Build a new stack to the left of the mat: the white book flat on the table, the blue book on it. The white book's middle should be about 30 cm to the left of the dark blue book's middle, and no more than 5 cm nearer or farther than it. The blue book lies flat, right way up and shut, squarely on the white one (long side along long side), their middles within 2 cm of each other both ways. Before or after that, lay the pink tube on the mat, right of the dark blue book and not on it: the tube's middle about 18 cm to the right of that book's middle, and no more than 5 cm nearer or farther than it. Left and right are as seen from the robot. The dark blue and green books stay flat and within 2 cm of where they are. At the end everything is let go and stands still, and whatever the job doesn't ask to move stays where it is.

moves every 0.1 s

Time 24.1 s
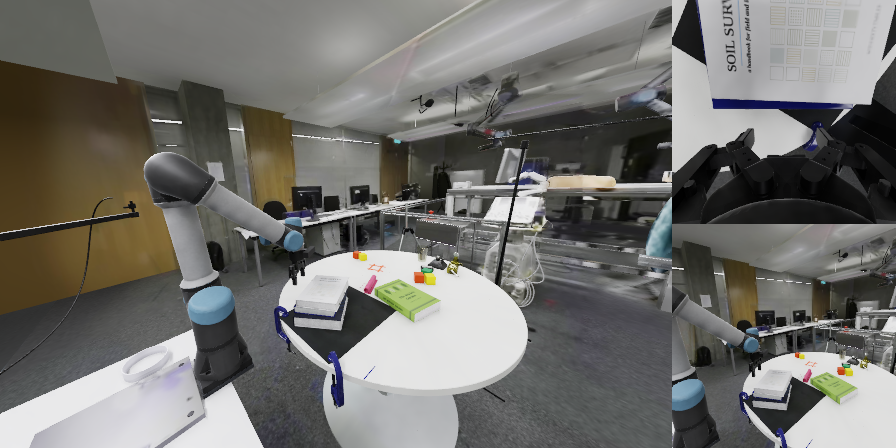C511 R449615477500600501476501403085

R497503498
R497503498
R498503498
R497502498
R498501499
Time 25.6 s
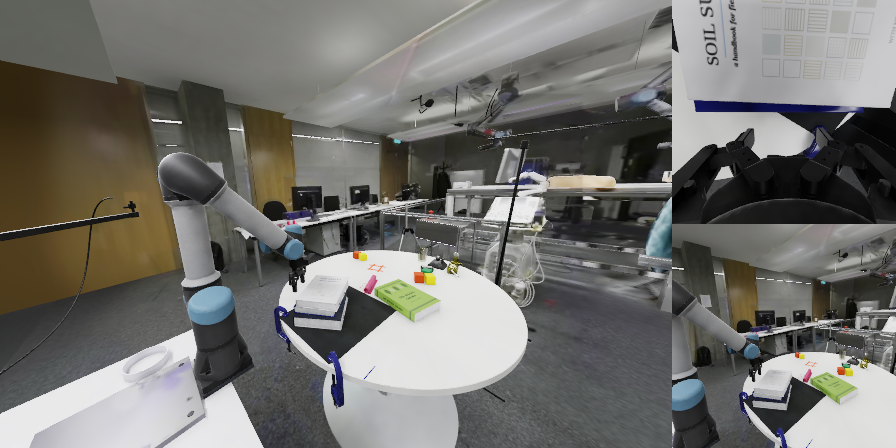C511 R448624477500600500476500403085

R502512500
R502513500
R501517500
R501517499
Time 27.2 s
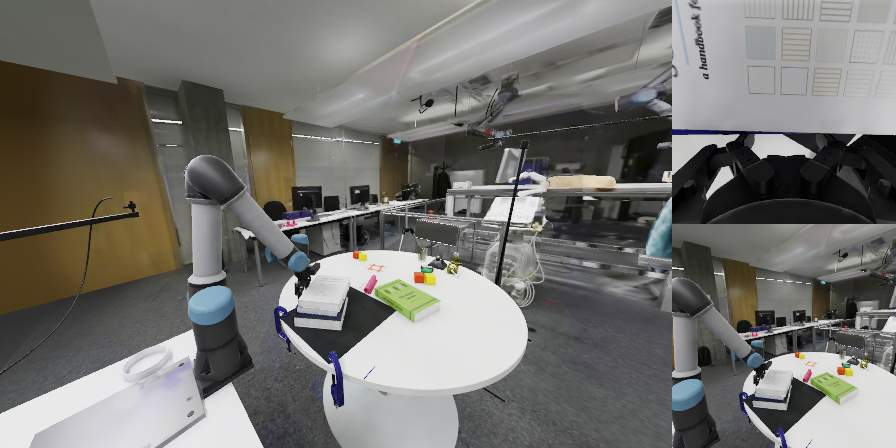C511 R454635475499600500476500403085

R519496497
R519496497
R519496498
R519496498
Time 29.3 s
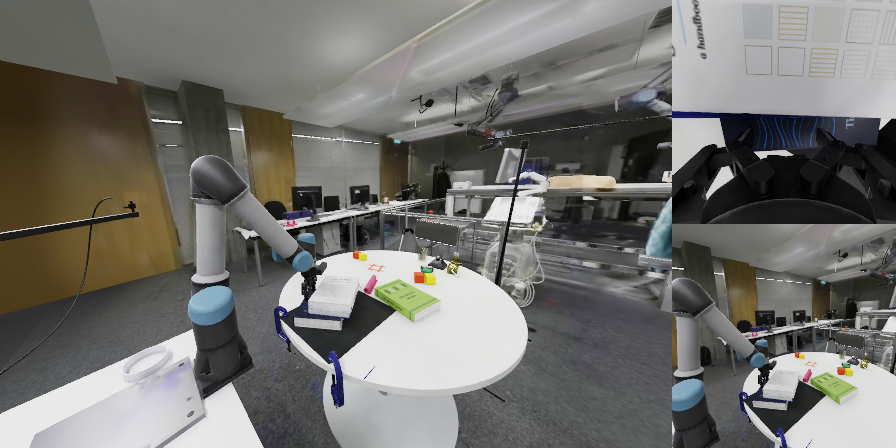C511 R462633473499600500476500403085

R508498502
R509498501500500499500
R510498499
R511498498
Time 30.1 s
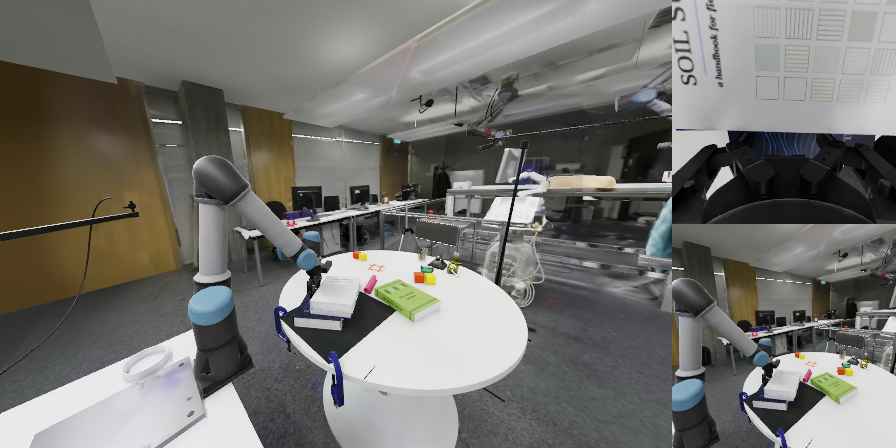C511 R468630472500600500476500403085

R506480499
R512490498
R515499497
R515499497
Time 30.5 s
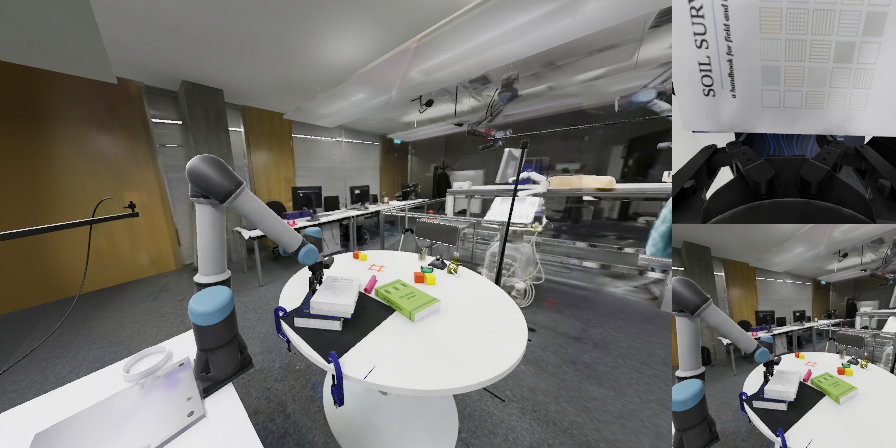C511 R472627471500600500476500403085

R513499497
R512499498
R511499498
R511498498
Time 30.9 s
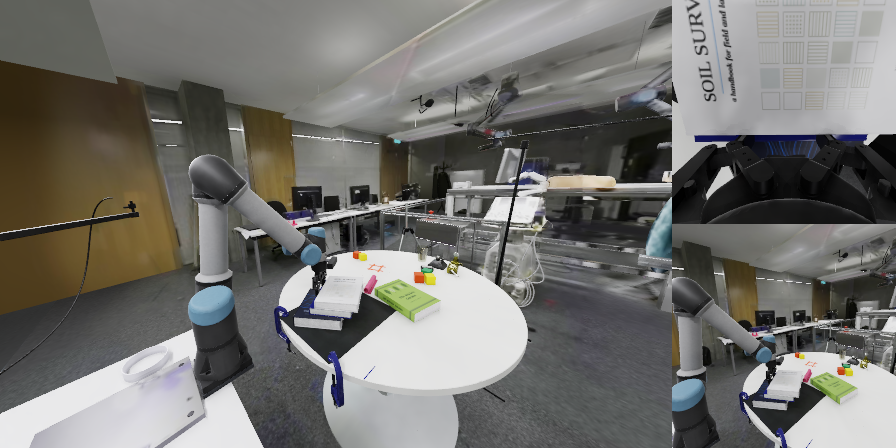C511 R475626470500600500476500403085

R513498497
R514498497
R507487499
R500476501
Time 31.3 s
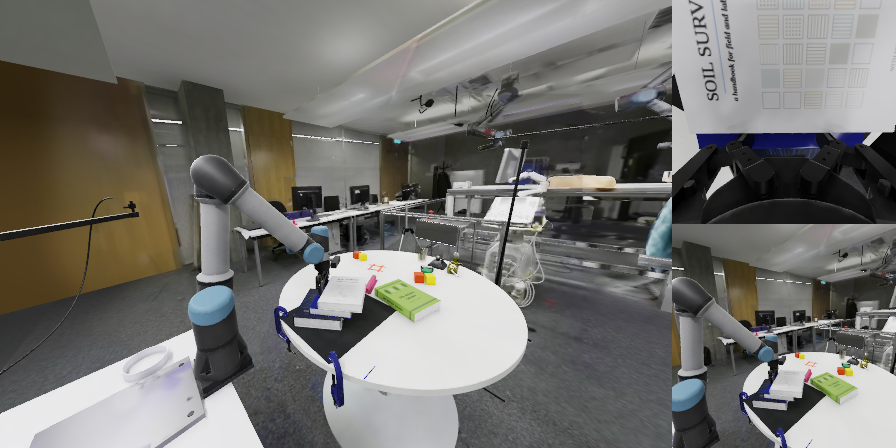C511 R478624469500600500476500403085

R494465502
R493463502
R495475502
R498488502
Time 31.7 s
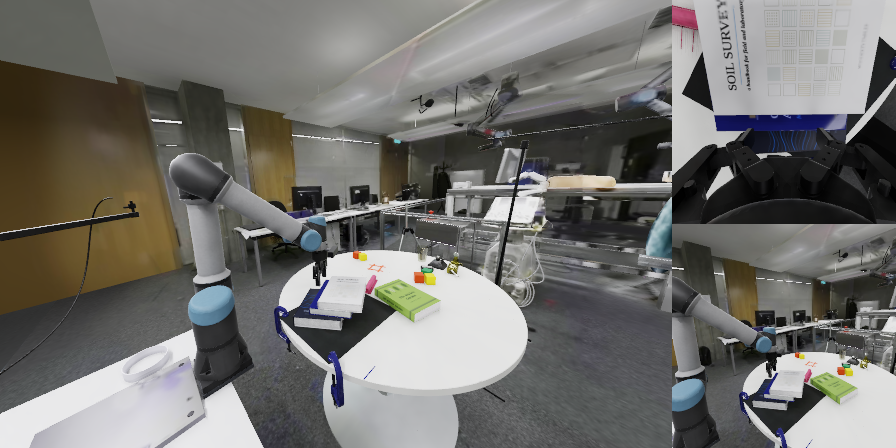C511 R476613470500600500476500403085

hold
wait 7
R502500500500498502500
R506500501499496503500
R510500501499493505500
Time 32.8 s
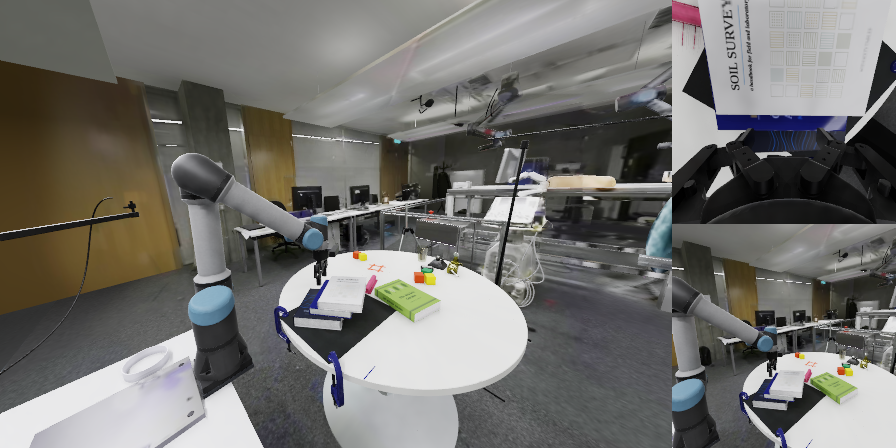C511 R478612470498600499480499402085

R513500501499490506500
R515500501499488509500
R518500501499486510500
R520500501500485512500
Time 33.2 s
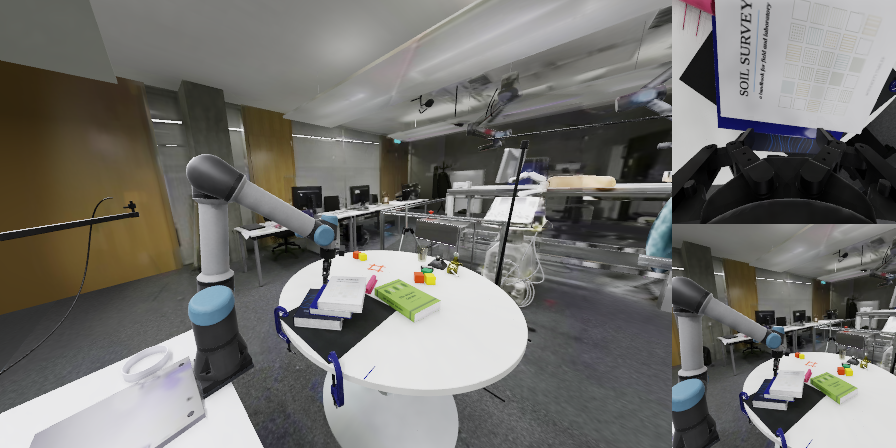C511 R483612471487599497495496400085

R522499500502483513500
R524499499503482514500
R525498498504481515500
R526498497505480516500
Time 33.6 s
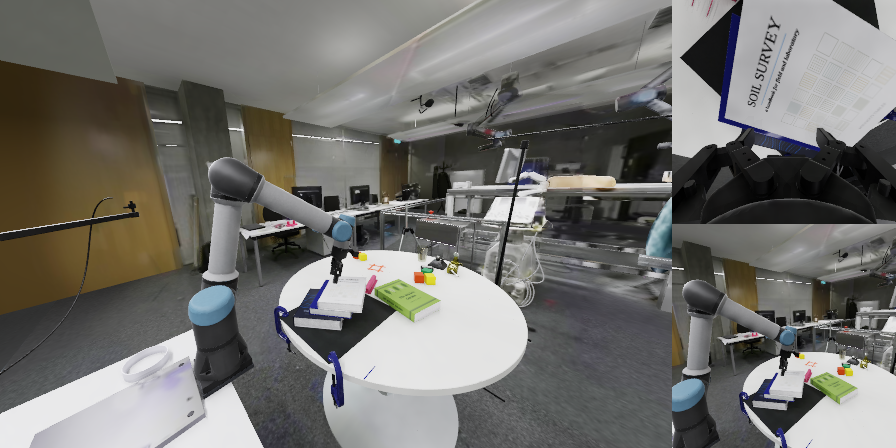C511 R491611471471596496519501402085

R527497496507480517500
R528497495509480518500
R528497494511481518500
R527496493513481518500
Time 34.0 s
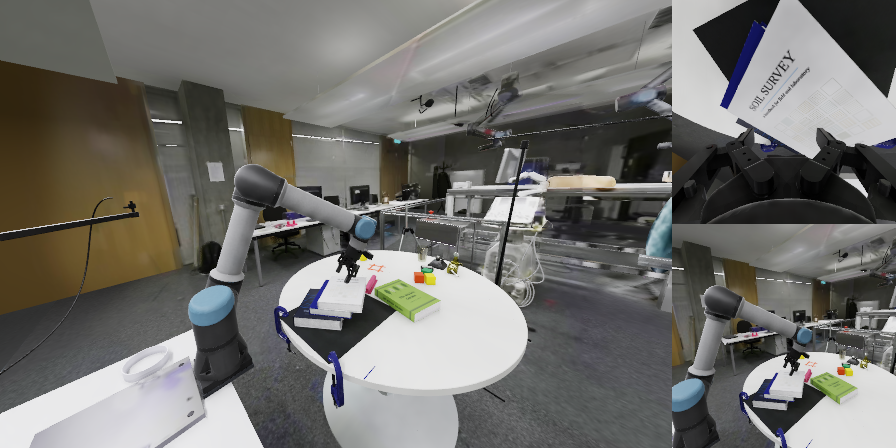C511 R501609469452587496541519411085

R527495492515482518500
R527494492517483518500
R527494491518484517500
R525494490519486516500
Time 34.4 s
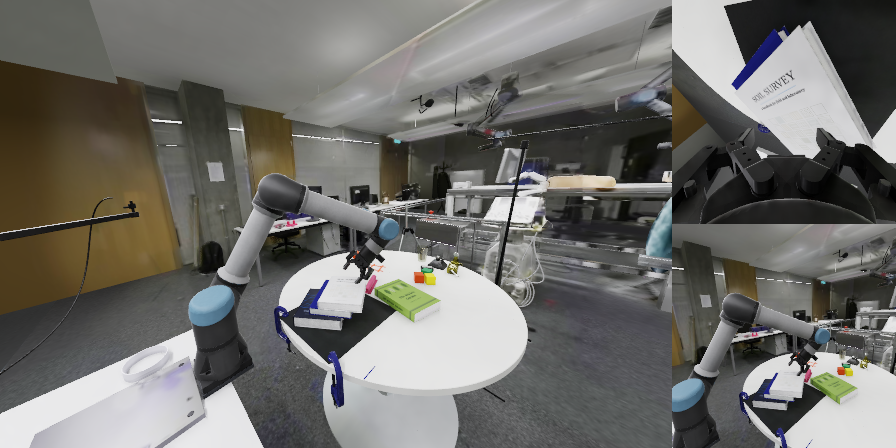C511 R510606467434575501552546428085

R525494489520487516500
R524494488521489515500
R523494488521490514500
R521494488521492513500
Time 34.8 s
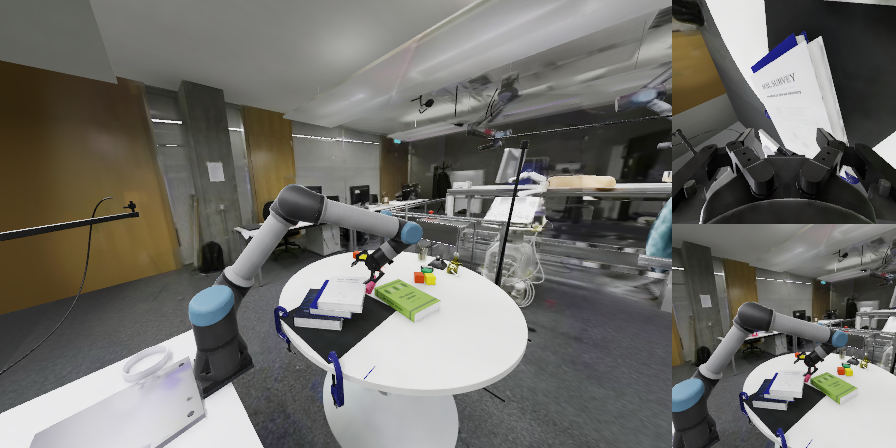C511 R518603463421561508550572452085

R520494489520494512500
R518495489519495510500
R516495489518496509500
R514496489517497508500
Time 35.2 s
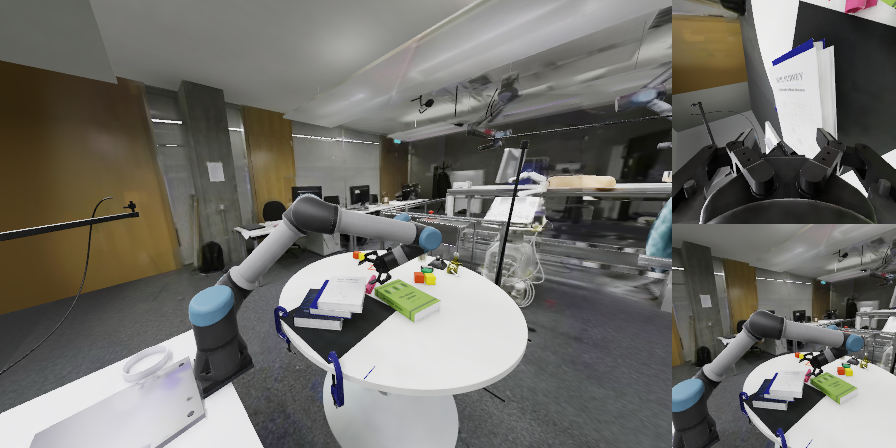C511 R524601459413548515543586474085

R513496490515498507500
R511497492513499506500
R509498493511500504500
R507500495508500503500
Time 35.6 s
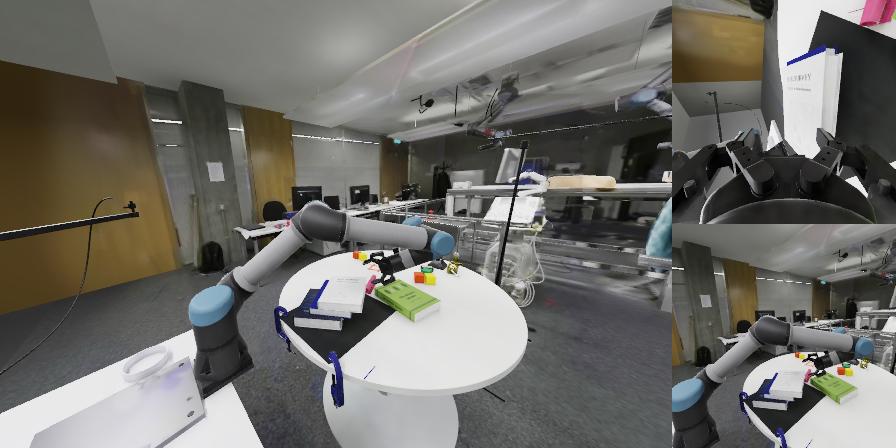C511 R528599457410539520538592489085

R505501496505500502500
R503502498
R501502498
R501502498
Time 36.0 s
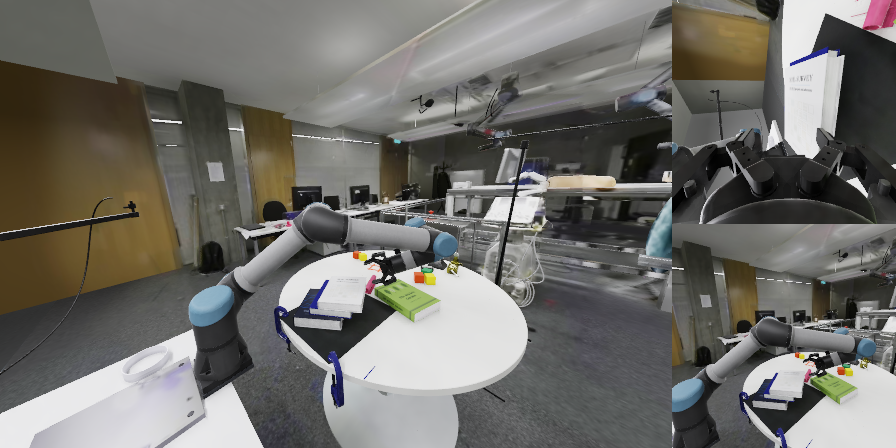C511 R528599457410538520537593492085

R501502498
R501502499
hold
hold
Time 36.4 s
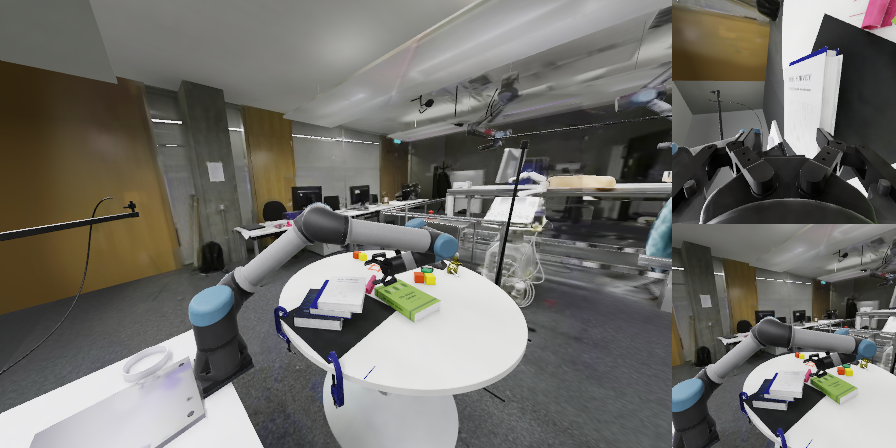C511 R529599456410537521536593492085

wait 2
R500512500501500505500
R498539501503500517500
R496563501506500527500
R495559501506500525500
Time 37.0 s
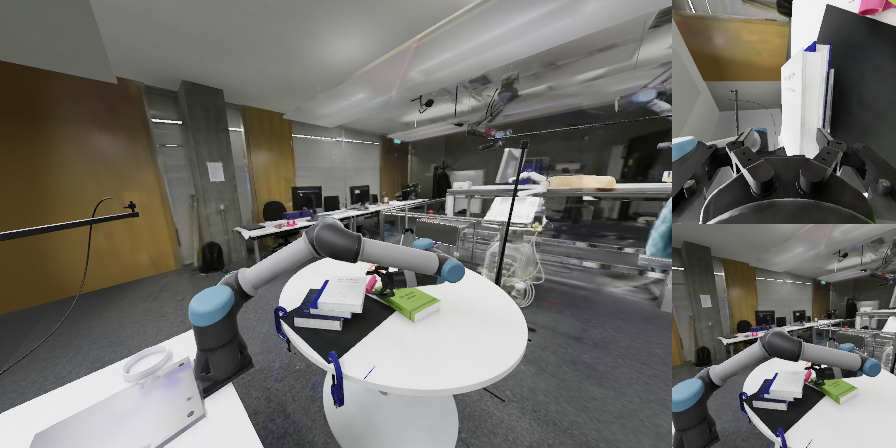C511 R528613456404516522516599496085

R497532500503501513500
R499508500501500503500
hold
hold
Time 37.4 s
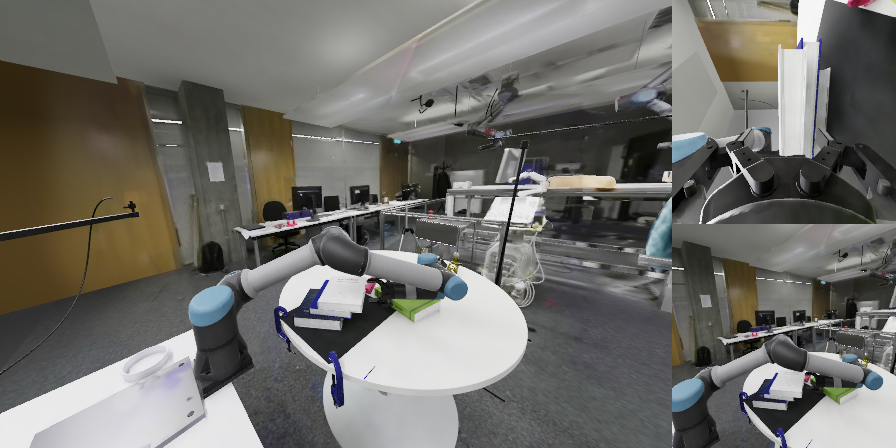C511 R527619456403509523509600498085

hold
hold
R493499502
R478499506
R463499509
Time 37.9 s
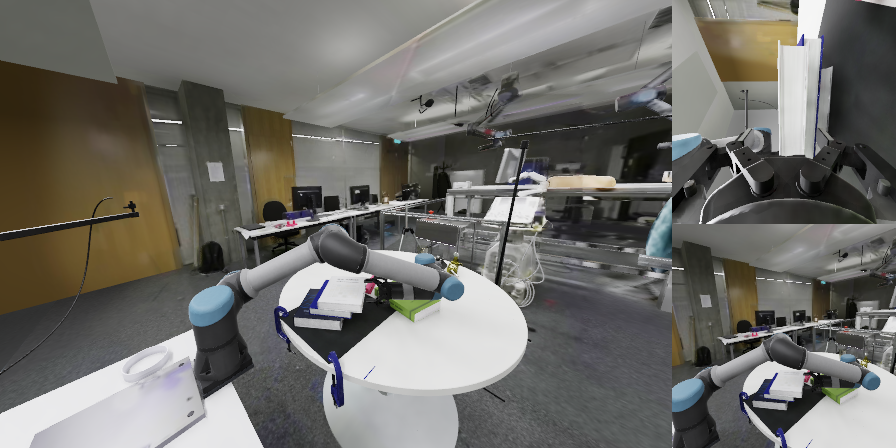C511 R523619457403509523508600498085

R464498509
R479498505
R494498503
R499498501
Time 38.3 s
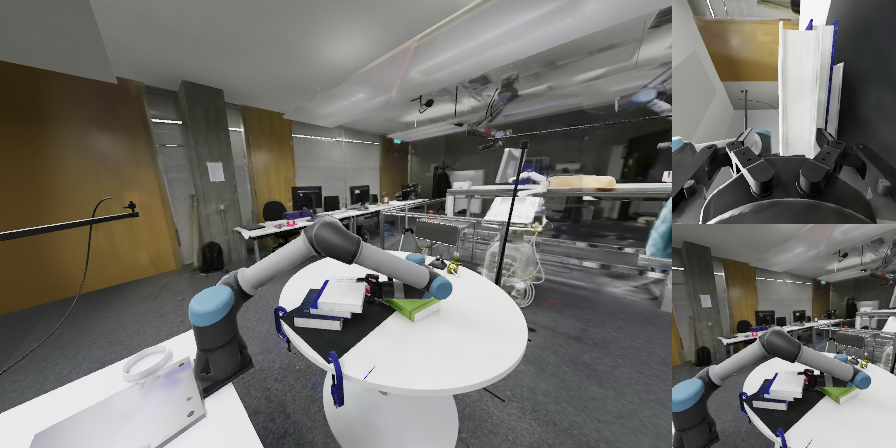C511 R516619459403509523509600498085

R500498501
R499498501
R500498501
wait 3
R500500501500500500460
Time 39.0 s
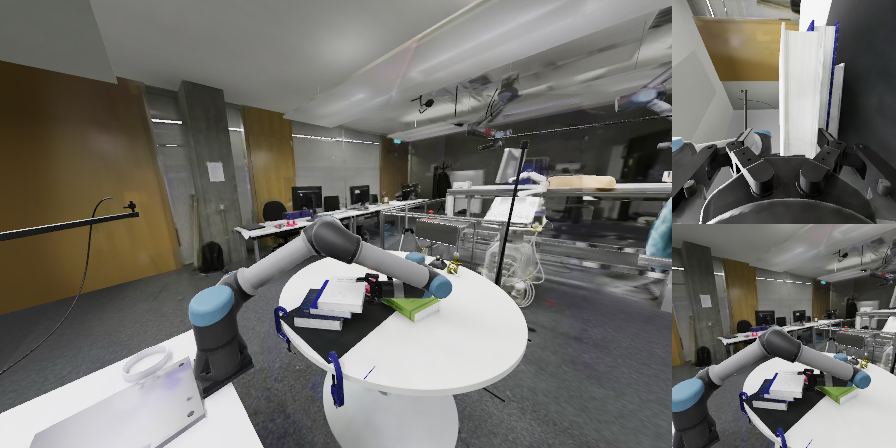C511 R516619459403509522509600498084

R500500500500500500460
R500500500500500500460
R500500500500500500460
R500500500500500500460
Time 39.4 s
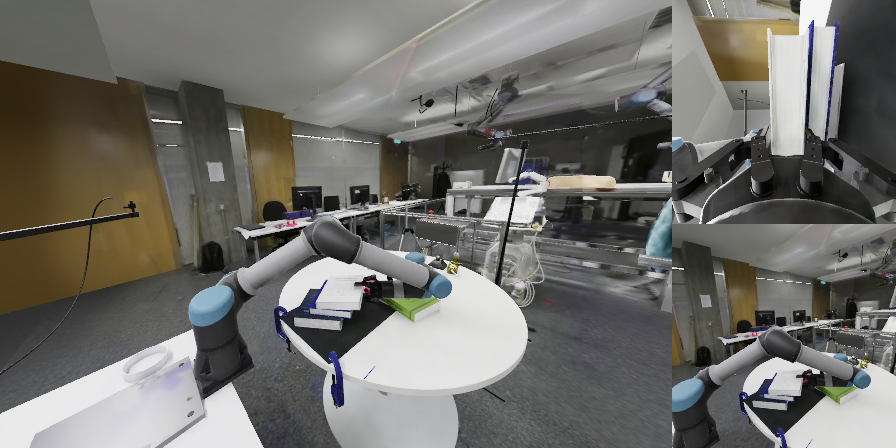C511 R516619459403509522509600498039

R500500500500500500460
R500499500500500501465
R500499500500500501465
R500500500500500501465
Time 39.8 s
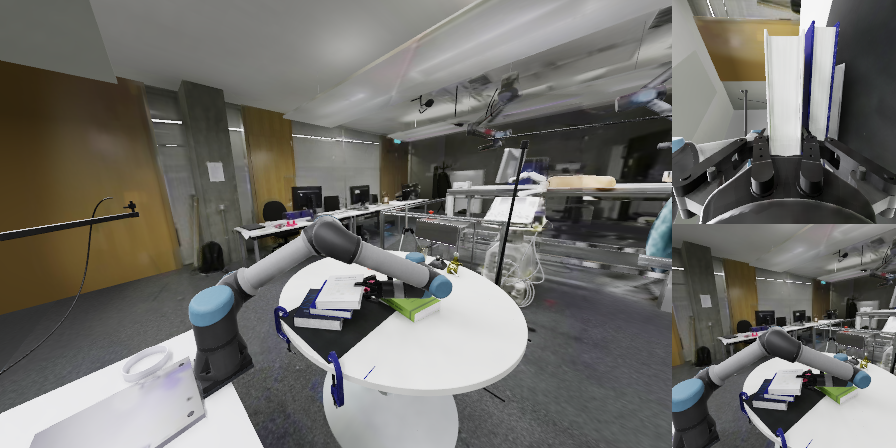C511 R516618459403509522508600498035

hold
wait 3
R500486500
R500472500
R500453500
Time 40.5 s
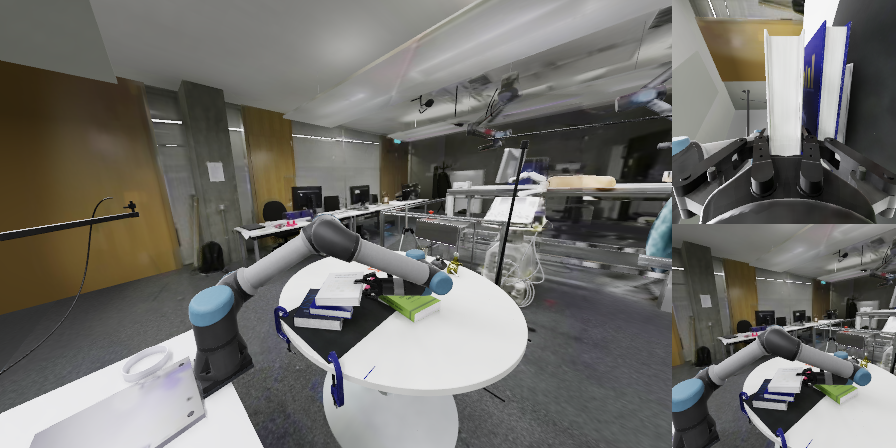C511 R516613459403508522508600498035

R500445500
R500460500
R500481500
R500497500
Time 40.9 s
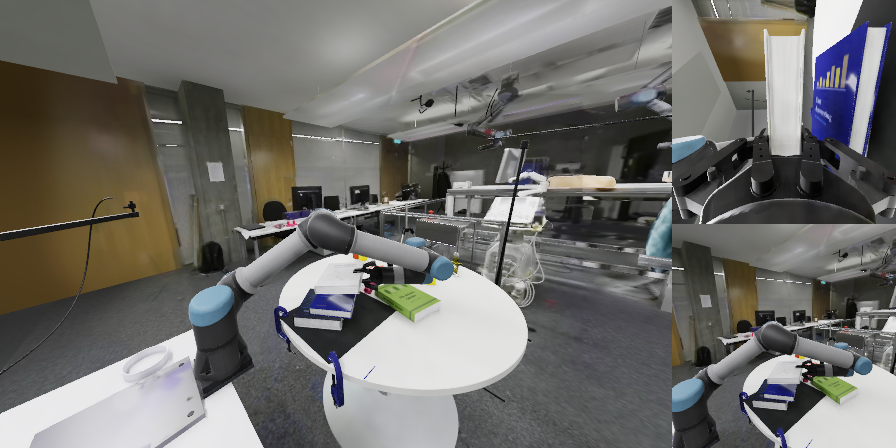C511 R516602459403508522507600498035

R500497500
R500498500
hold
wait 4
R493501512499499498490
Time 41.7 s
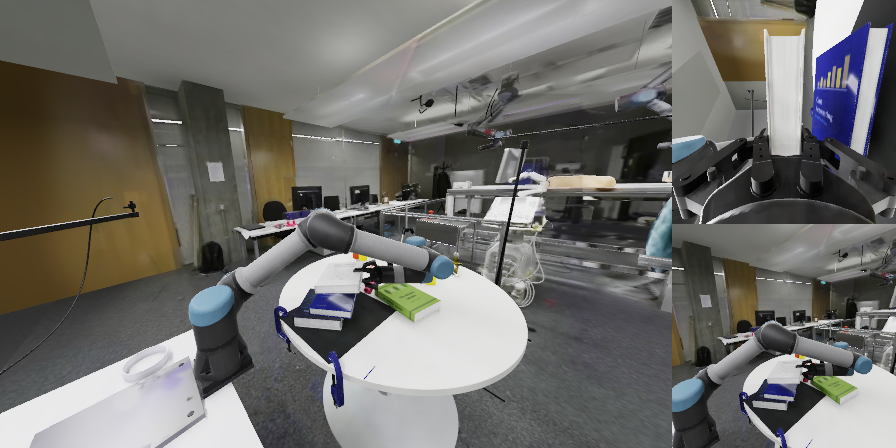C511 R515601460403508522508600498035

R472504542497497495490
R440507581496494491490
R406509609495491488490
R430506576497494492490
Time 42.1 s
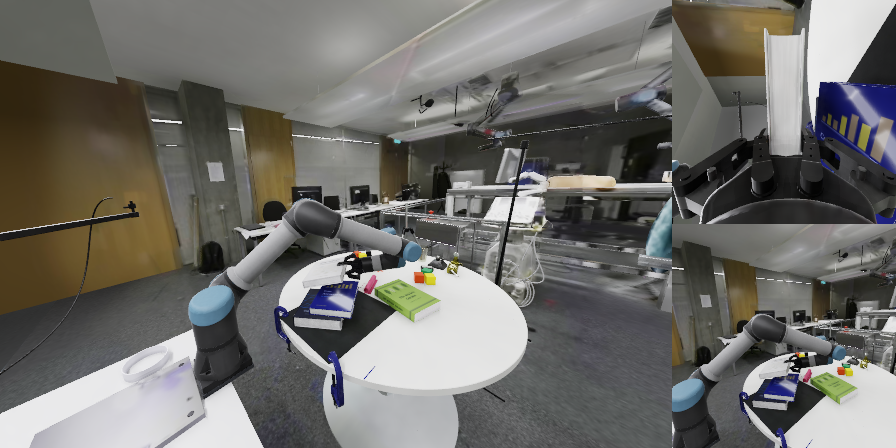C511 R493603487403520514519598495035

R415505574498493492490
R396505573500493491490
R406504563500493492490
R412503546501495493490
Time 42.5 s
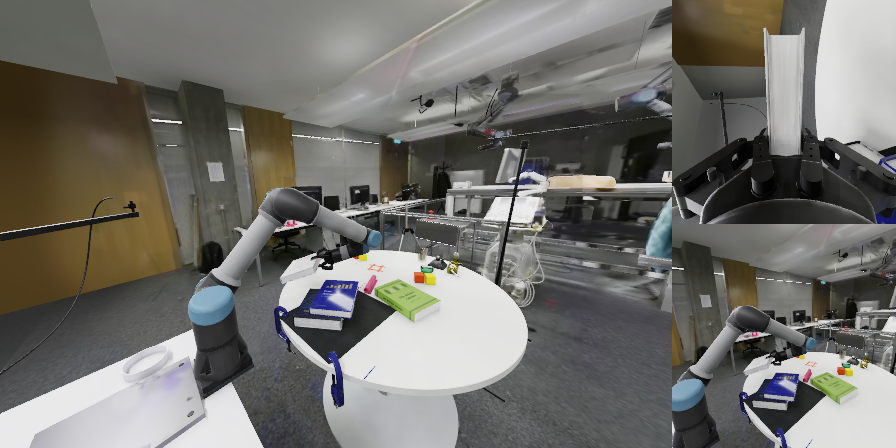C511 R462605510405530506530595496035

R420503535502495495490
R416502533502495495490
R462500515
R490500503
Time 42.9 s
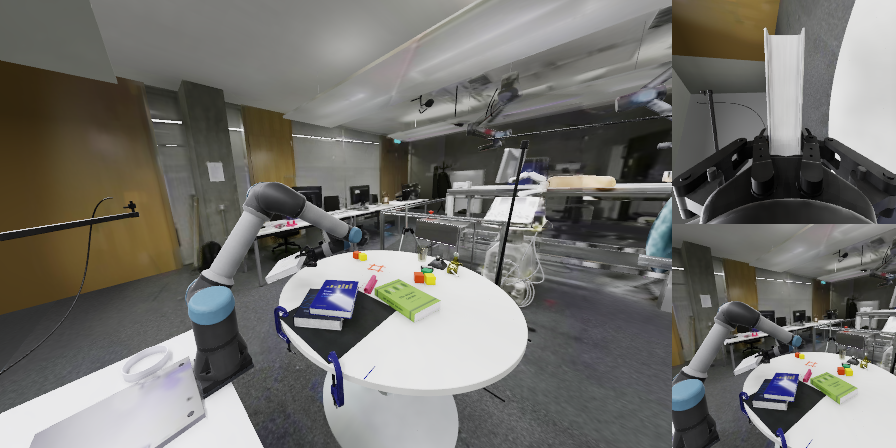C511 R440605519406534502534594500035

R500501501
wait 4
R502527502
R502575502
R500594500
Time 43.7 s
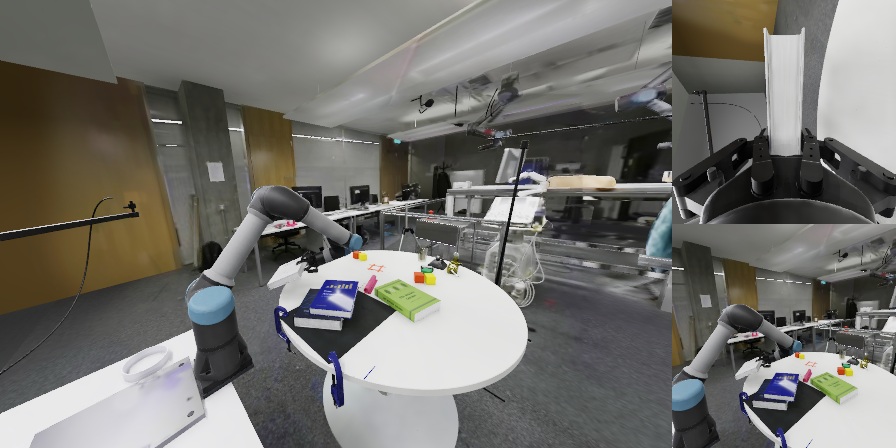C511 R440620520406535503535594500035

R498563498
R498520498
R499501499
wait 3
R499502499
R499502499
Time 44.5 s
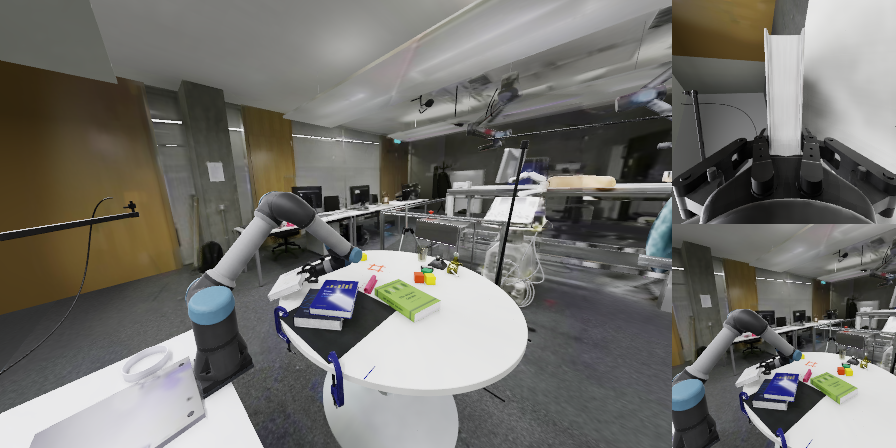C511 R440630520406534503534594500035

R500503500
R500503500
R500504500
R500503500
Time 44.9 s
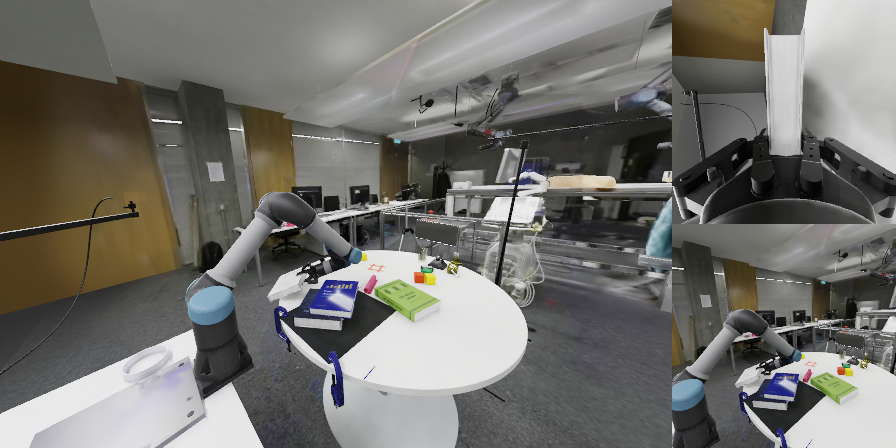C511 R439631519406534502534594499035

R501503501
R501503501
R501503500
R501503500
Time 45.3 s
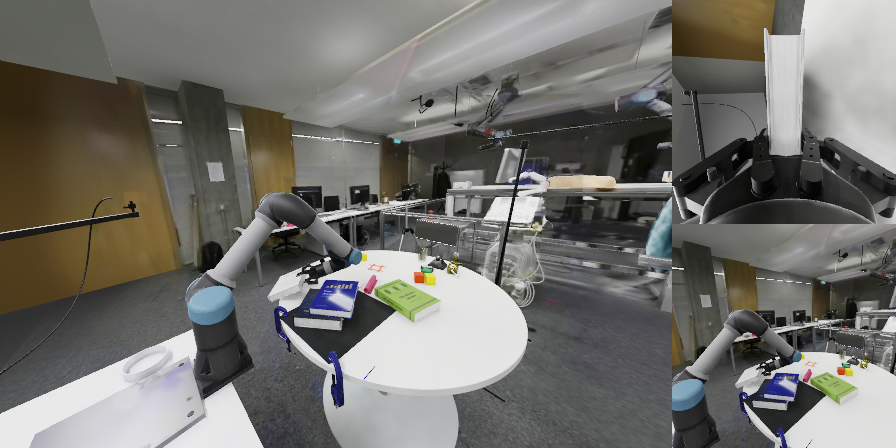C511 R439632519406534502534594499035

R501503501
R501503501
R501503501
R501503500
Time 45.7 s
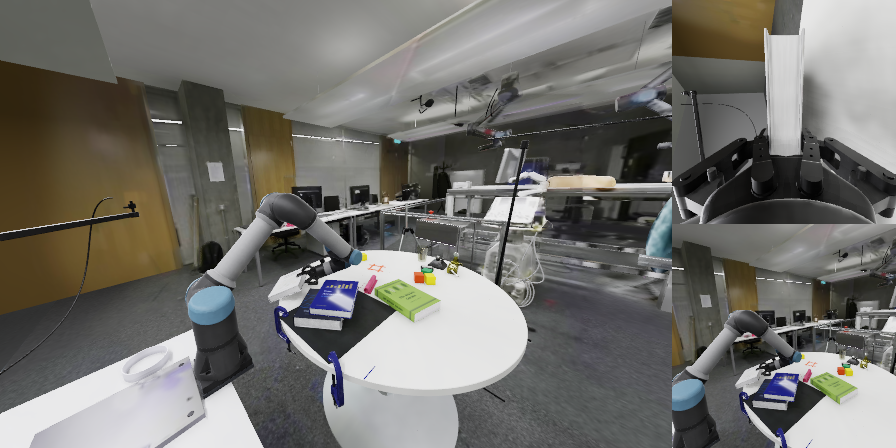C511 R440633520406534502534594499035

R501503500
R501503500
R501504501
R501503501
R501504500
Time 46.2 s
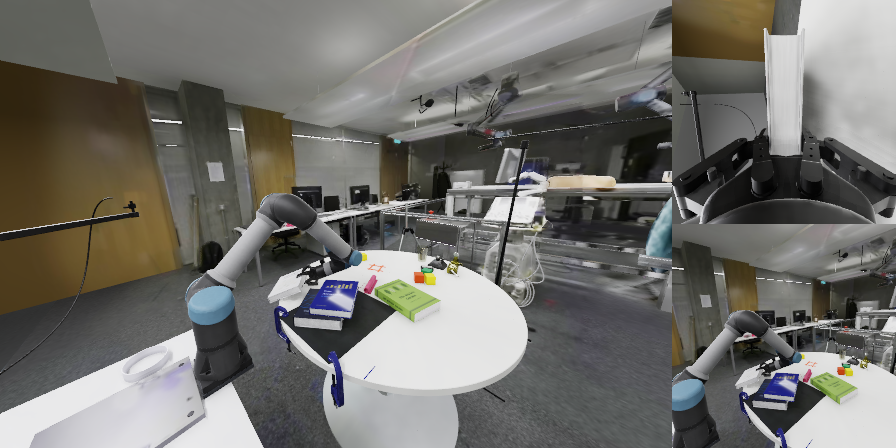C511 R439634520406534503534594499035

R500500500
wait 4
R500502500500500494540
R499503500499500489540
R499505500499500482540
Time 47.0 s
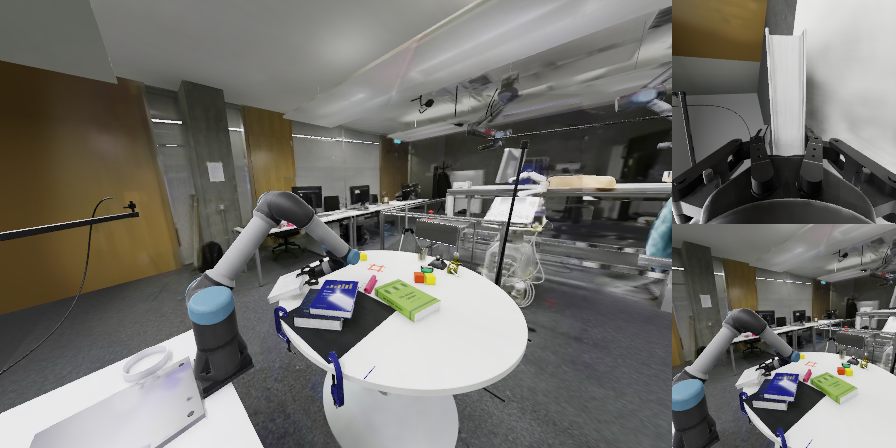C511 R439635520409542503542591498050

R500505500499500480540
R507503500500500485528
R513501500500500492516
R515500500501499497500
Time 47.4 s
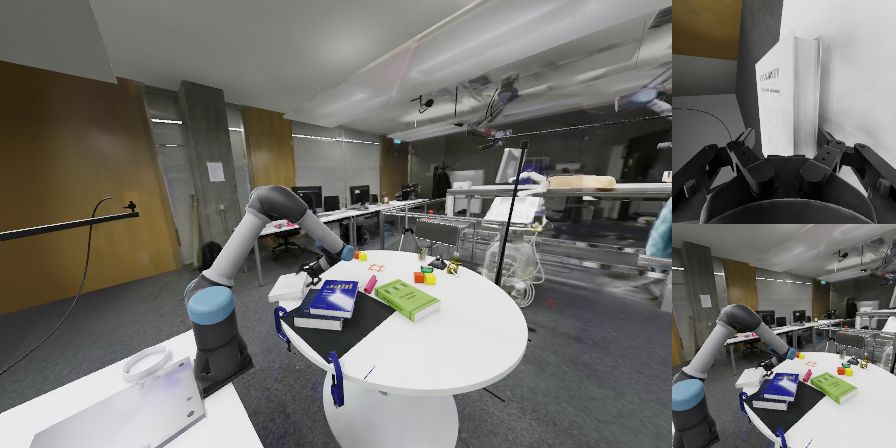C511 R441636519417556502556583498084

R515498500
R516495500
R517493500
R513496500
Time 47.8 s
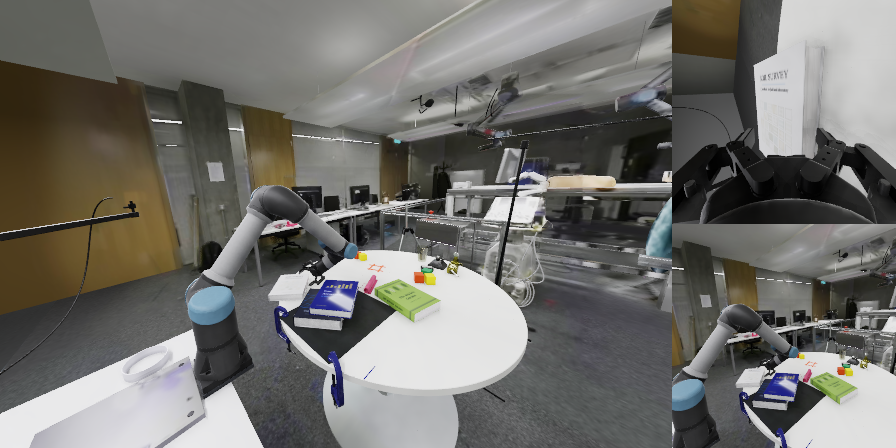C511 R446633519418557502557582499085

R511477500
R509458500
R511439500
R511437500
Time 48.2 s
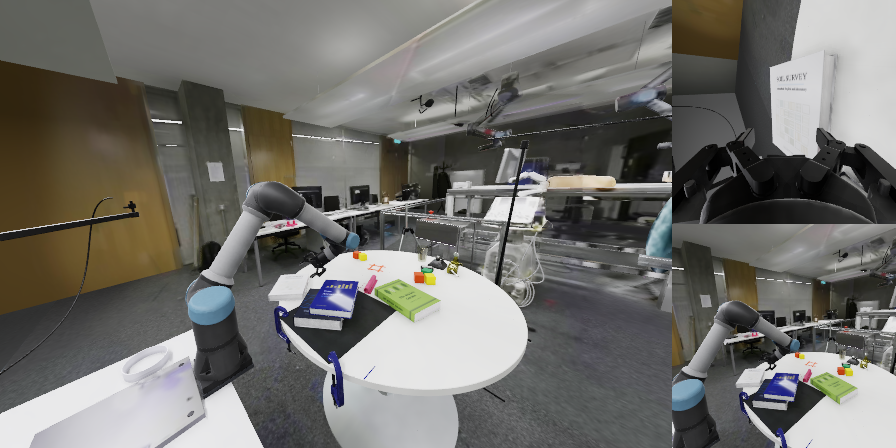C511 R449618519417556502556583499085

R509458500
R505482500
R503499500
R503500500
R503500500
R503500500
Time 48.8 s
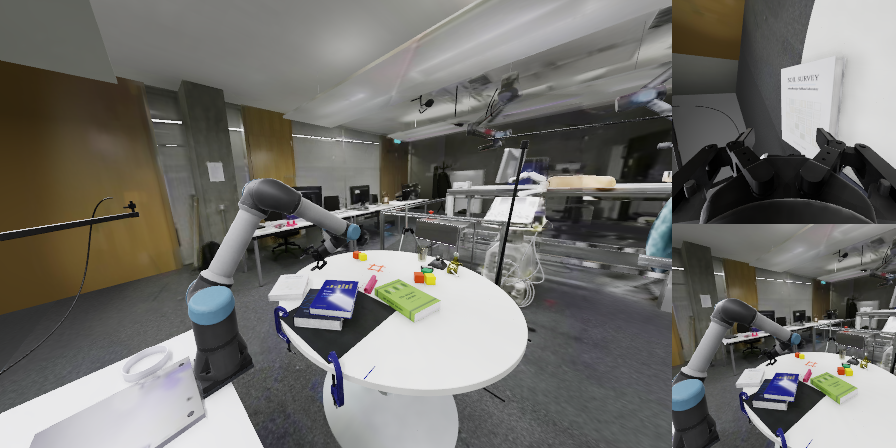C511 R450611519418557502557582499085

hold
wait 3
R512500495499501500500
R543500482499504502500
R583499460498507505500
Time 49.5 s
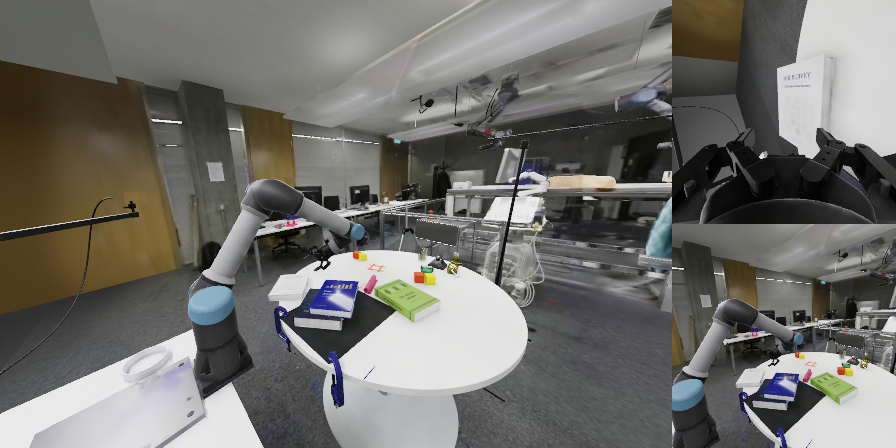C511 R460610515417556504556583497085

R614498435499509508500
R626496411500510511500
R581498436500507508500
R573497428501507508500
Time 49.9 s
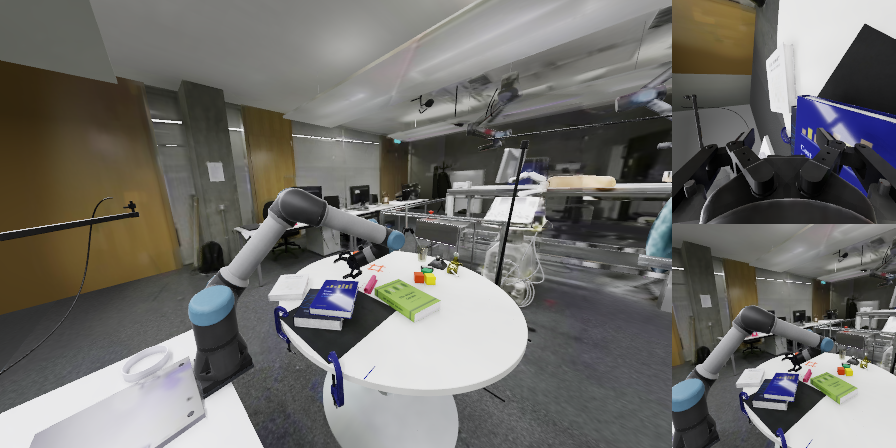C511 R497609490413547513546588491085

R567495421502507508500
R577493402504509510500
R546496433503506507500
R519499469502503504500
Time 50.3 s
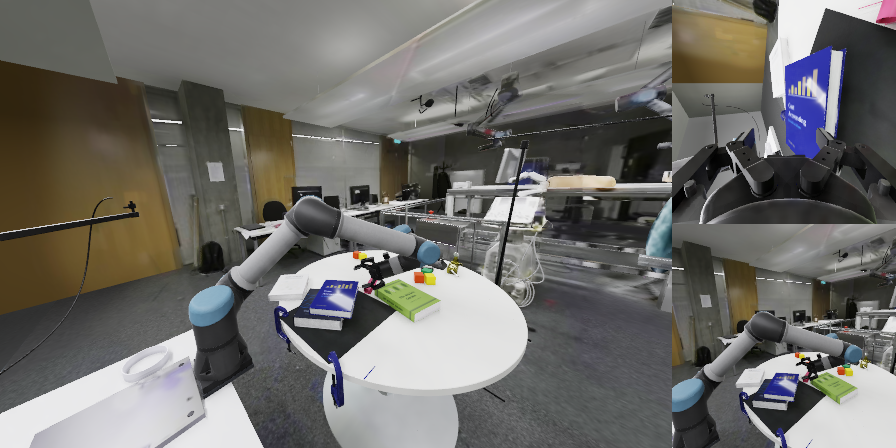C511 R518607462410539522537592491085

R504501493
hold
hold
hold
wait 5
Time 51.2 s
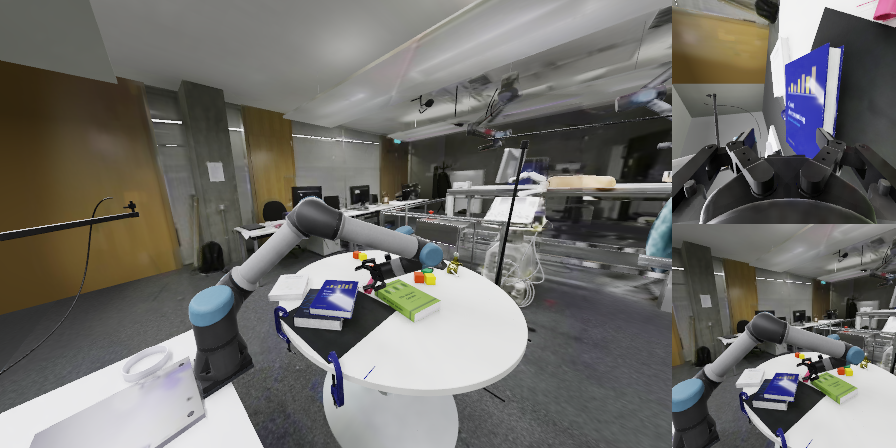C511 R519607461410537523536593491085

R500512500501500505500
R498538501504499517500
R496561501506500527500
R495557501506500525500
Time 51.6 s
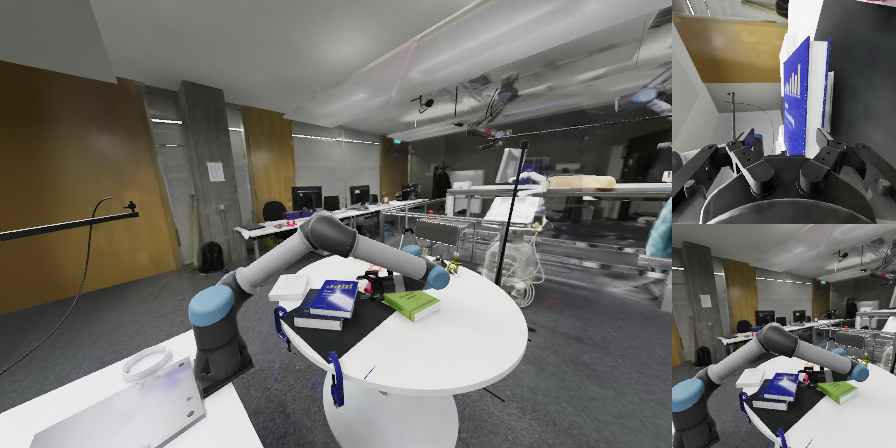C511 R518621462404516523515599496085

R497531500503501513500
R499508500501500503500
hold
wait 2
R493500502
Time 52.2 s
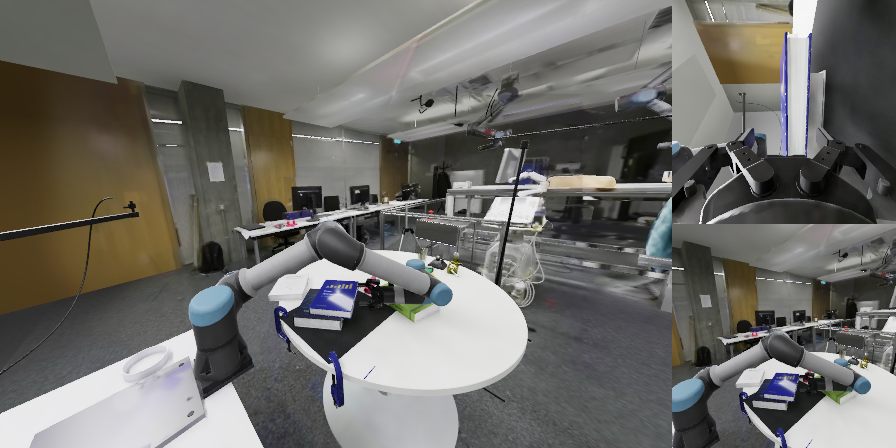C511 R517626462403509524508600498085

R478501506
R463502510
R464501509
R479500506
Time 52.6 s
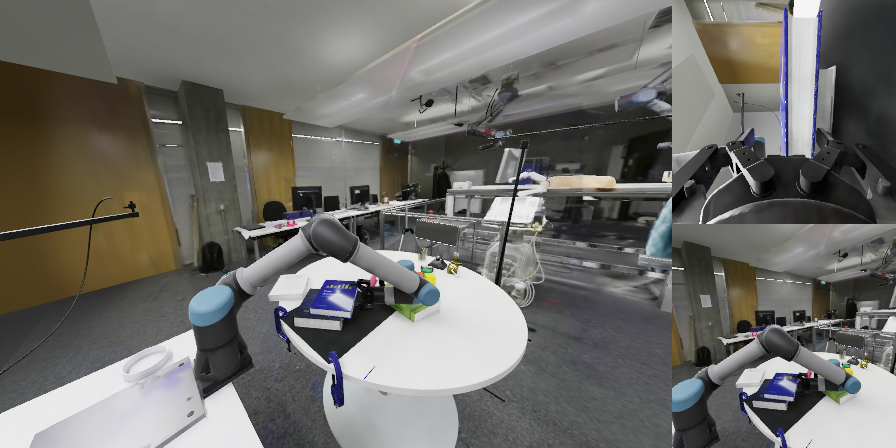C511 R507627464403509524508600498085

R493499502
R499498502
R499498501
R500498501
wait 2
R499499501500500500460
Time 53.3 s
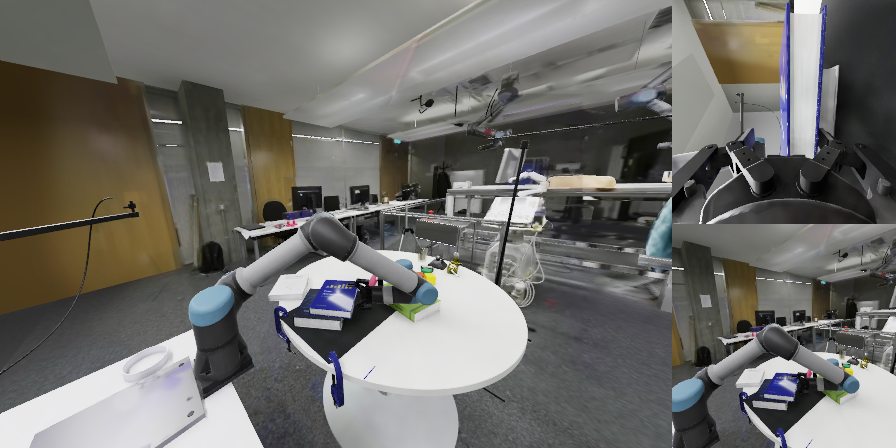C511 R506627464403509524509600498084

R499500500500500500460
R500500500500500500460
R500500500500500500460
R500500500500500500460
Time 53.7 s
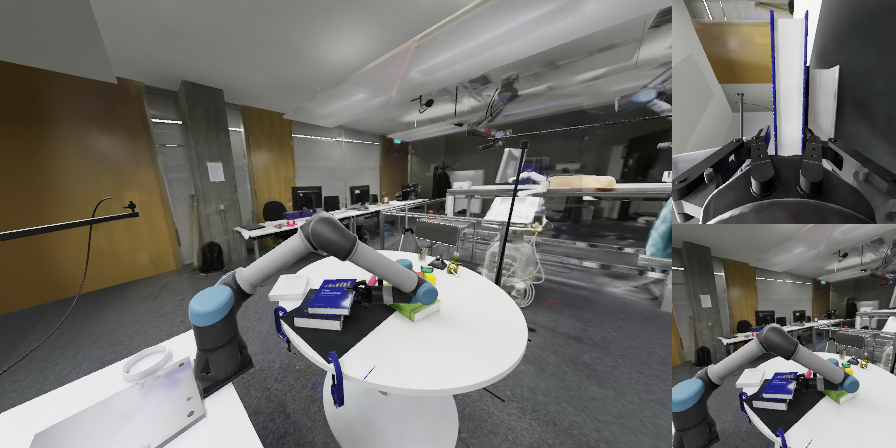C511 R506627464403509524509600498037

R500500500500500500460
R500500500500500500468
R500499500500500500467
R500499500500500500467
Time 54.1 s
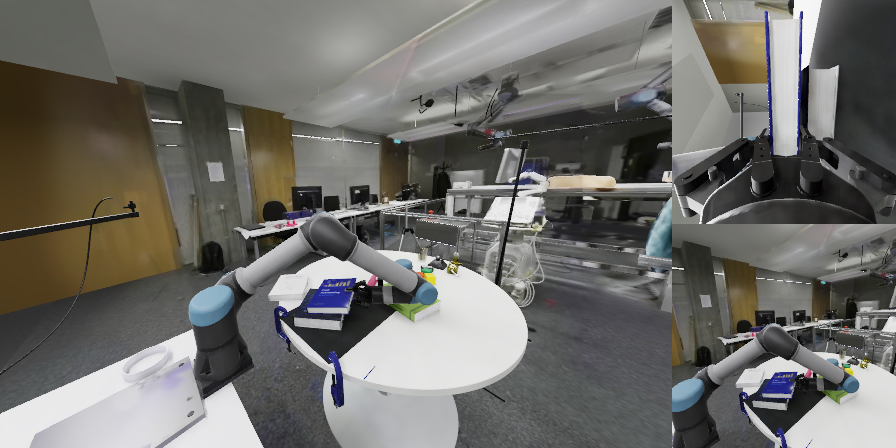C511 R506627464403509524509600498032

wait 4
R500486500
R500472500
R500454500
R500446500
